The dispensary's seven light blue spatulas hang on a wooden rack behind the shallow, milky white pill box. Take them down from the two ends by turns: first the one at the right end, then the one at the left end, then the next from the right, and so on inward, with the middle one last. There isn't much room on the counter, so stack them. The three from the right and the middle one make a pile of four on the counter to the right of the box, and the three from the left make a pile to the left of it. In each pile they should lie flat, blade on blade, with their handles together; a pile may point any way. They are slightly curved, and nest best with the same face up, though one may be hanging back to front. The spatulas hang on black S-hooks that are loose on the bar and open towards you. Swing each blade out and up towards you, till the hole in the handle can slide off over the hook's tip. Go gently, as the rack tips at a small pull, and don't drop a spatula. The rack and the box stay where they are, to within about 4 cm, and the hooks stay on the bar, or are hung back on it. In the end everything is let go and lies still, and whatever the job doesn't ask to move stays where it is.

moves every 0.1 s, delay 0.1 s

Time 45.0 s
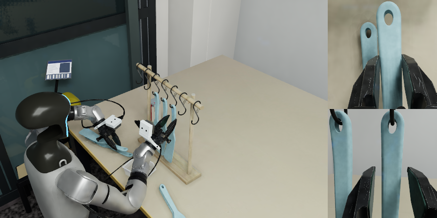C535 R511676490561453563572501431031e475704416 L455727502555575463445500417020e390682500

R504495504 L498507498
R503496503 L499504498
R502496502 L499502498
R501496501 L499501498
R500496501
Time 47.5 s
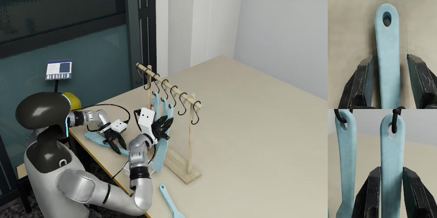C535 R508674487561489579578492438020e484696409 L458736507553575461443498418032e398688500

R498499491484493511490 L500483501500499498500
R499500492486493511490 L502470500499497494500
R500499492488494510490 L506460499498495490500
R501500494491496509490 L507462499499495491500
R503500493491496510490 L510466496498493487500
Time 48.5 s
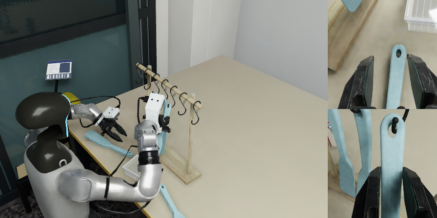C535 R504672483538531587592498460020e490679409 L462716507578556472461509408032e386683499

R502499495493494513490e500488507 L514467498498488477500
R502499496494495513490e500489508 L513467498498488477500
R502498495494495512490 L513466499498488477500
R503498495494495512490 L512466499498488478500
R502498495495496512490 L512466500498488478500e496516494
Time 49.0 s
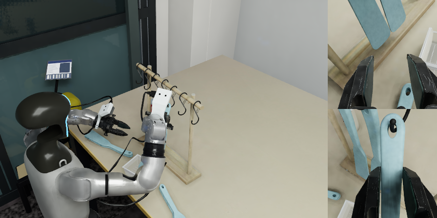C535 R503670483523545586595510470020e490672411 L467705506595528487483514403032e381685497

R502500496495496512490 L511468498498488478500e499519494
R502501496496496511490 L511467499499488477500
R502500496496497511490 L510466500500488478500
R505498496496499509490 L509469499499488478500
R504496496497499508490 L508471499499488479500
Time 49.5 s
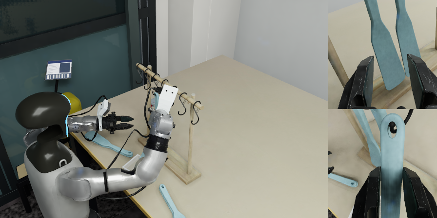C535 R502669482508552585594523477020e490666413 L472693506600497505505512401032e382693494

R504495496498500505490 L507472498499488480500
R504496496499501503490 L506474498499489481500
R504497497 L504480498500492486500
R503496498 L504483497500494489500
R503495498 L503486498501494491500
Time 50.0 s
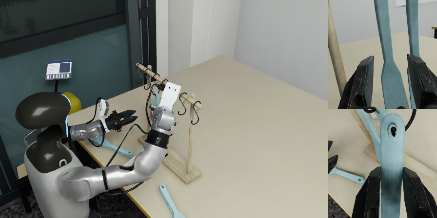C535 R502666481504553584593528478020e489662414 L475683506594472521524505403032e387700492

R503495498e499491495 L504487497500495491500
R503497497e499492495 L503489497500495491500
R501498499 L501493498500497494500
R495496501 L501493498501498495500
R493493501 L502491498501497494500
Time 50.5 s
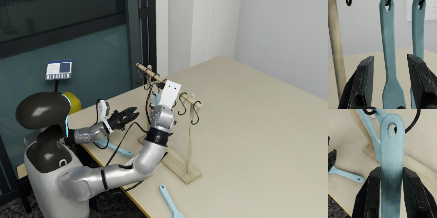C535 R502665481505554584593527477020e489660413 L477679506588462528531501405032e392704491

R493493501 L502493497501498495500
R496495500 L501496496
R500497499 L499498497
R501498499 L500498497
R501498499 L500498497
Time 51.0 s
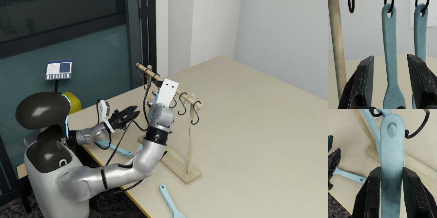C535 R501664481506554584593527476020e489660413 L477678506586459530533500406032e393705490

R501498499 L500498497
L500499497
L500499498
L500499498
hold
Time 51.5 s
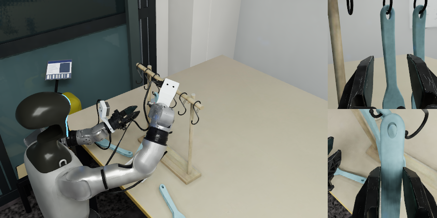C535 R501663481505554584593528476020e489659413 L477677505586458530533501406032e393705490

hold
hold
hold
R499504497500498500490
R498508493501495500490
R496519485501490498490
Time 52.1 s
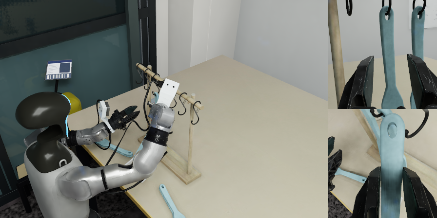C535 R500664481503553585593529478020e489660412 L477677505586458530533501406032e393705490

R497529479501486497490
R497524482501488496490
R497524484499489495490
R497527485498488496490e500506475
R500537481495488495490e499506472
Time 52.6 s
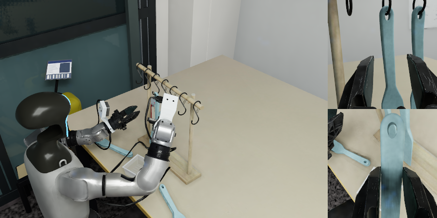C535 R498674473489553584596528495020e491667403 L477677505586458530533501406032e393705490

R500529487496491496490
R497530489495490496490
R499532486495490496490
R501540481493490495490
R501529487495492495490
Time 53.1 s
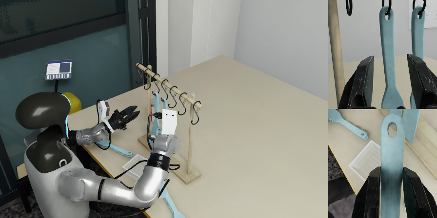C535 R497687465479559578597524508020e490670395 L477677505586458530533501406032e394705490

R500528487495492495490 L503500502500499500500
R501532484494490495490 L507499503500497499500
R501539480493489495490 L510499504500496499500
R501528486495492495490 L507499503501497499500
R501528486495492495490 L513499506501495499500
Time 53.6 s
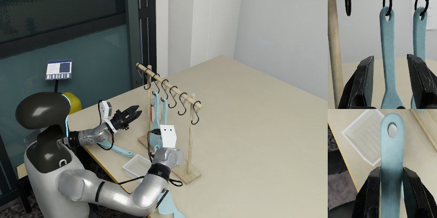C535 R497701459471566569596520520020e489672390 L479677505584457532535499406032e397706490

R501532483494490495490 L519498508502493497500
R501540479493489495490 L525497509502491497500
R502529485495492496490 L517499508502493498500
R503526486495493496490 L516499508502494499500
R502524487495494496490 L515498508502494498500
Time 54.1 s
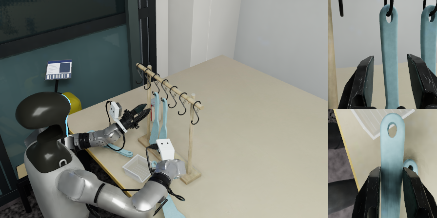C535 R496713453466573559593517532020e489675388 L487676508579454539544499410032e407706488

R501526486495493496490 L516497506502495498500
R500522488496494497490 L513497506502496498500
R501519490497495498490 L511497505502497499500
R501515492497497498490 L509497503
R501513494498497499490 L507497502
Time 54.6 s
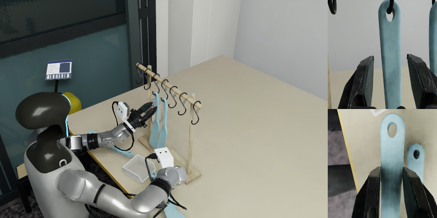C535 R496721448464577553591516539020e488677387 L493676511576452544550500413032e414705486

R500511494498497499490 L506496502
R501512494498498499490 L506495502
R500512493497498499490 L506494502501500498500
R500512493497498499490 L506494502
R500509494498498499490 L505494501
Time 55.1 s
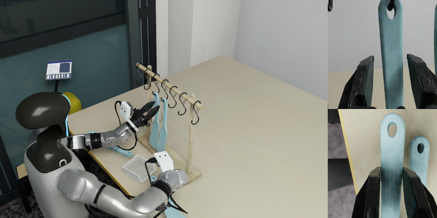C535 R496724446463578550589515542020e488678387 L495676512575452545551499414032e417704486

R500507496 L502495500
R500505497 L501495499
R500504497 L501495498
R500504497 L501495499
R501504497 L501495499
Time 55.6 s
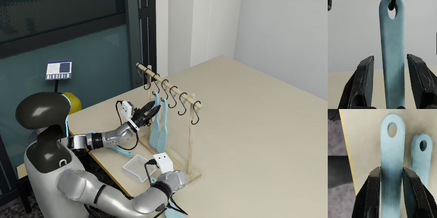C535 R496726446463579549589515544020e488679387 L496676513575451545551499414032e418704485

R501503498 L501496499
L501497499
hold
hold
hold
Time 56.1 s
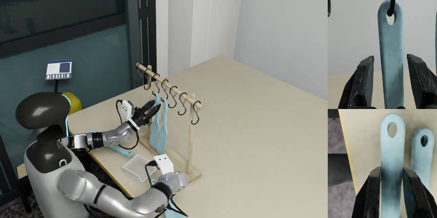C535 R496727445463580548589515543020e488679388 L496675513574450544551500414032e418704486

hold
R506502503 L500500500500500500467
R513505506 L500500500500500500467
R521511508 L499500499499500502480
R525516508 L498500498498500504480
R518516504 L496500496496501509480
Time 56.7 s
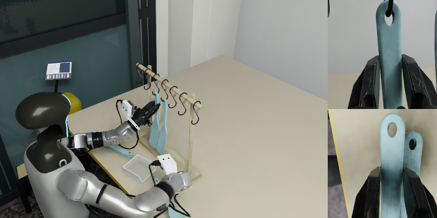C535 R500729448462579549588516544020e489682391 L496674512575451544551500414020e418703486

R511515499 L494502496494501513490
R504508498 L492502494493502517490
R501505499 L491502493492503519490
R501502499499499500514 L490502494492503520490
R500501499499499500514 L490501495492504519490
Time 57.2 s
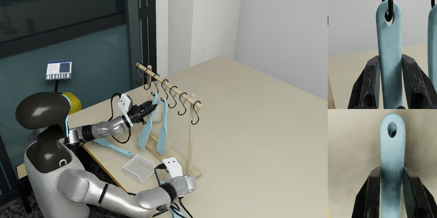C535 R504733448463579549589515543020e489684396 L493674510585471545548505412020e411700492

R500501499499500500512 L490498495492505518490
L490498497492506518490
R500491500501501499500 L490498498491506518490
R501483500502501499500 L491499498491506517490
R499469504506504499500 L491499499491506515490
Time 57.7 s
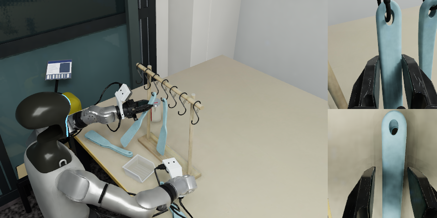C535 R504733447464580548589515543031e489684395 L490673508592500538538507408020e407691498

R498460509510505500500 L492499500491506513490
R497463508510505500500 L493500503492504510490
R494470513513507500500 L494499503491504510490
R494473518517510499500 L494499503491504511490
R492474521520513499500 L493498503490505512490
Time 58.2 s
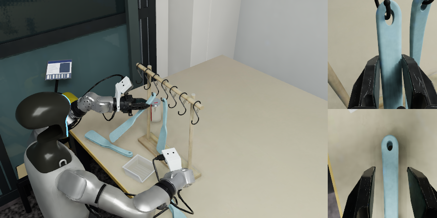C535 R504720450470574560593508537031e488679389 L488672506594521529528504404020e407683500

R492472523521513498500 L493499503489505512490
R492472522522513498500 L493499503488505511490
R493471522522513498500 L494499502488505510490e509487499
R494470522522512497500 L494500502488505509490e510489498
R494469522522512497500 L495499501488505508490
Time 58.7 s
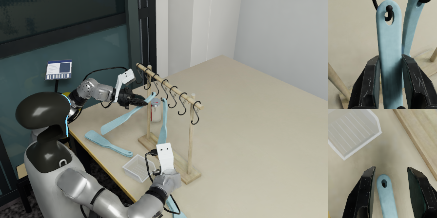C535 R501711458487554583598497518031e485680381 L486671505591539516520494402020e410674501

R494471521522513497500 L494497503489504508490
R494472521522513497500 L496498501489504508490
R493471521522513497500 L496500500489504508490
R494472519522513497500 L496501500489504507490
R494473518521513497500 L496499501491503506490
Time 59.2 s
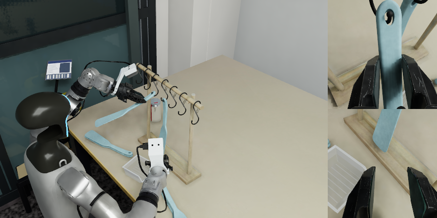C535 R498701467507528596599490496031e483686380 L485668505587549503513482403020e413668500

R495473517521513497500 L497497502493502505490
R495474517520513496500 L498497501495500503490
R494477516520513497500 L498497501497499502490
R493479515519513496500 L497494500
R493477515520513496500 L498489498
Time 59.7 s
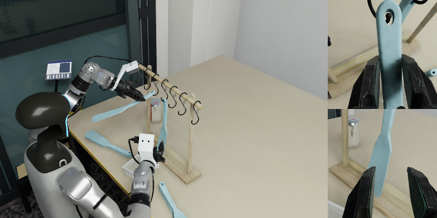C535 R496691475527498596596491473031e481696386 L484666505584554498513477404020e415663498

R492477515519513495500 L498491495
R493480513517511496500 L498495492
R496486510512509497500 L498496491
R496488507510507497500 L498497494e497497500
R496490506508506498500 L499499497
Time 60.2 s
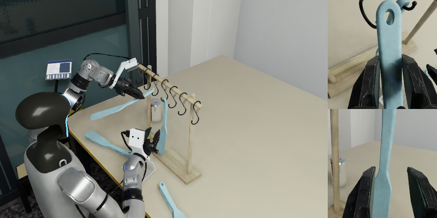C535 R494683481542474587590496456031e477705396 L483663503584554499513477404020e415661498

R495491506508505498500
R495492506507504498500
R495493505506504498500
R496493504506504498500
R495493505506503499500
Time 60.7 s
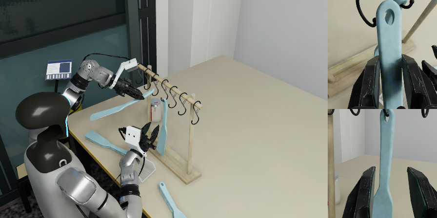C535 R494679484548464580586499448031e475707402 L483663503584554498513476404020e415660498

R495494504505502499500
R495497502503501499500
R496498500
R496498500
R496499500
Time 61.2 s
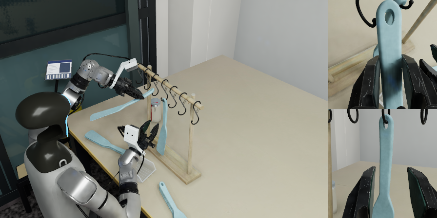C535 R494678485550460577584500445031e474708405 L483663503584554498513476404020e415660498

R496499500
R496499500
R497500500
hold
hold
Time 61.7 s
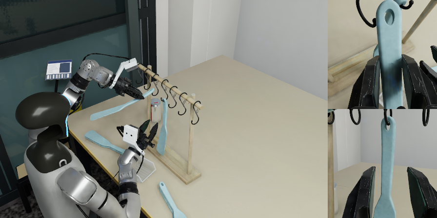C535 R493677485550460577584500446031e474708405 L483663503584554498513476404020e414661498

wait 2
L496504500500503499490
L492508499500506499490
L484520500502511499490
L479530499503515500490
L482526500503512500490
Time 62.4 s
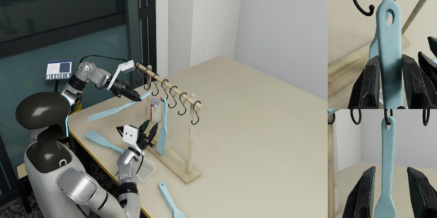C535 R493678485550460577584500446031e474708405 L480667502585552489503474404020e411663499

L486526498504512501490
L487531497504512503490e478507503
L483540501506513505490e475508502
L484542499505514506490
L485544498505514507490
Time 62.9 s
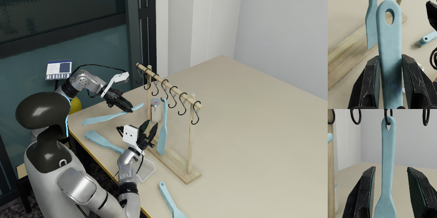C535 R493678485550460577584500446031e474708405 L472680502580555475486478404020e400669502

L485543500506513507490
L489529501505508505490
R502499504500501500500 L489529502505508505490
R504499508500502500500 L487533501504510505490
R507499510500504500500 L484542502505512507490
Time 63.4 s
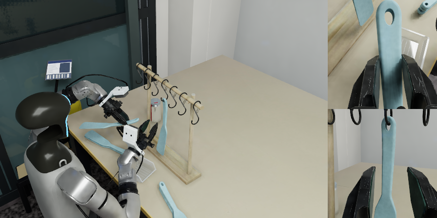C535 R493677485550460577584501446031e474708406 L467694501570563466471481406020e396672502

R506500507500503499500 L489529502504508505490
R510499512500506499500 L488529502505508505490
R513497519500508499500 L486534502505509505490
R517497525500510499500 L483541503505511507490
R515499516500508499500 L488528503504508505490
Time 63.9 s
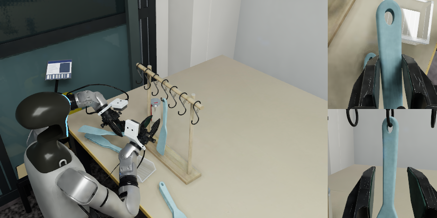C535 R495676492555459573580501440031e473707413 L461708500559570459458484411020e394676501

R514500513500507499500 L490525503504507504490
R512498512500505499500 L490525501503507504490
R512496514500505499500 L489527501503507505490
R511497512500504499500 L490523501503506504490
R509497510500504499500 L492520501502505503490
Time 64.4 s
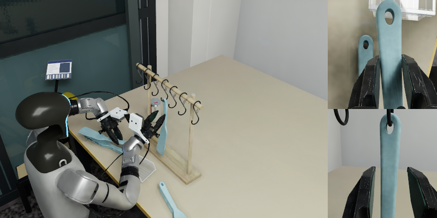C535 R500676498561458568575500433031e472704421 L457718501550575456448485416020e394679501

R507498507500503499500 L494516501502503503490
R506497506 L495513501501503503490
R506496505 L494512501501502503490
R505495506 L494512501501502502490
R504496506 L494512501501502502490
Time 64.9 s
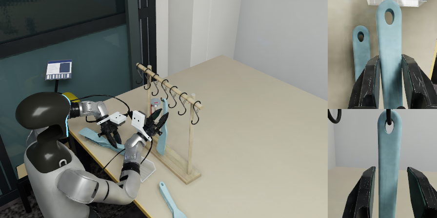C535 R504676500563458565572500431031e471702425 L455723501546577455444486418020e395680501

R504496506 L495512501501502502490
R503497504 L496509501
R502497503 L497507500
R500497502 L497505500
R500496502 L497504500
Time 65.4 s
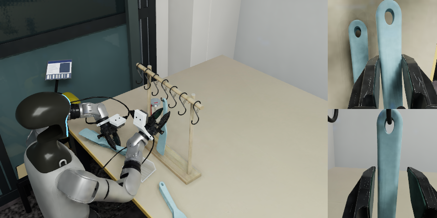C535 R505676502563458565572500430031e471701426 L454726501544578455442486420020e395681501

R499496502 L498504500
R500496502 L498504500
R500497501 L499503500
hold
hold
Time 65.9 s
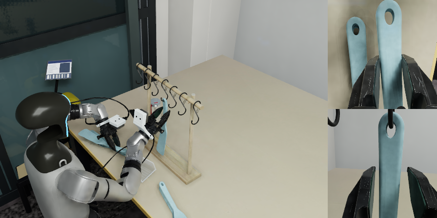C535 R505675502563458565572500431031e471701427 L454727501543578455443485419020e395682501

hold
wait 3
R500500500500500500469 L503502506
R500500500500500500469 L507505512
R499500500499500501481 L511511519
R498500499497500503481 L512515523
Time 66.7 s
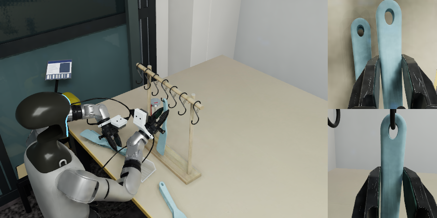C535 R505675502563458566572500431020e472701427 L456728502543578454442485420020e398683501

R496500497492500505481 L507516518
R495501494489500507490 L501514512
R495503492485499509490 L497508506
R495502491483498509490 L498504502
R496502491481497509490 L498502501501501501514
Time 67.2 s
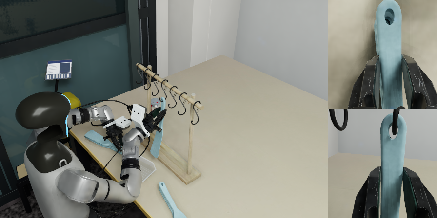C535 R502674501564473572574497433020e474700424 L459733507544578455443486419020e405686500

R495500491482496509490 L498502501501501501513
R495500491483495510490 L498501500500501501511
R497501490483494510490
R498501491483493510490 L499493500
R499501491484493511490 L501485500
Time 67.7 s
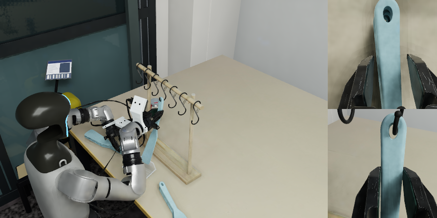C535 R499674498559501580580491441020e479695424 L458734508543578455443485420032e404686500

R499501492486493511490 L499471502499498498500
R500501492487494511490 L497462504498496496500
R503503494489496509490 L498465504497496495500
R502503495490495509490 L496470507495493492500
R501503495490494511490 L491474514493489488500
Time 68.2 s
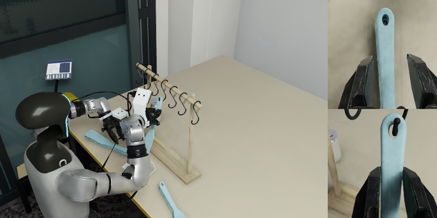C535 R497672496548523584587492452020e481687427 L456723509547576456445486418032e400681501

R502501494489493512490 L486475519492486486500
R502502494489493513490 L488478518493486485500
R502502494490493513490 L492482515495489488500
R501502495491493513490e509477492 L495485512496492491500
R501502496492494513490e510477490 L499490506498496494500
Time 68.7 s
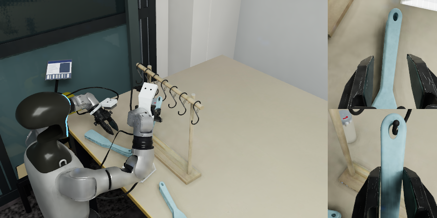C535 R496671494534541585593500463020e483679428 L451715516565563459458485410032e392680501

R499502497493494513490 L498495504499497497500
R496502499494493513490 L499497502
R499501497494494512490 L499497501
R501501497494495512490 L499498502e499494500
R500501497495496512490 L499498502e499494501
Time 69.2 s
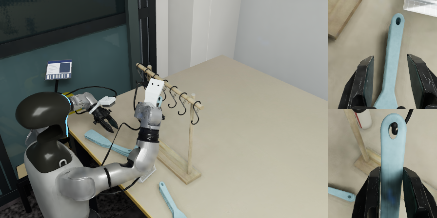C535 R495670493518552584595512472020e485669426 L451714517568561460460485410032e391680501

R502501497495497511490
R503501497496497511490e501482493
R504498497496498509490e500480493
R504497497497499508490
R502496499498500505490
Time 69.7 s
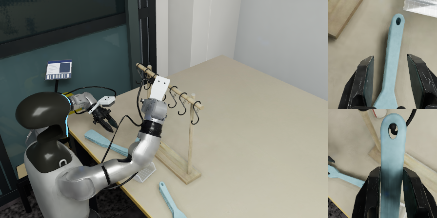C535 R494668492504558581594524478020e485662424 L451714517569560460460485409032e391679501

R505496498499502503490
R504494498
R503493498
R503494497
R501496498
